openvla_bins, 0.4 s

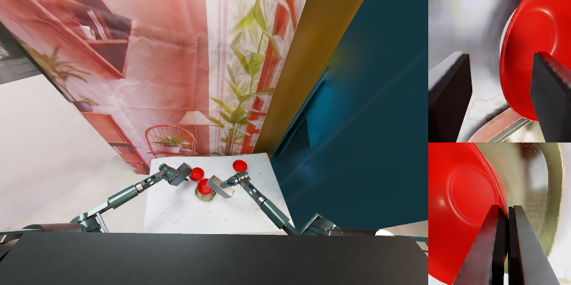R -7 313 873, -35 45 82, 80 60 1, 1. L -180 254 952, 32 42 85, 71 -70 8, 31. Base. Camera 949, 0 -66 -75

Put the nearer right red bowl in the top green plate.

129 141 138 127 128 127 0 133 134 141 128 128 128 94 128 128 128
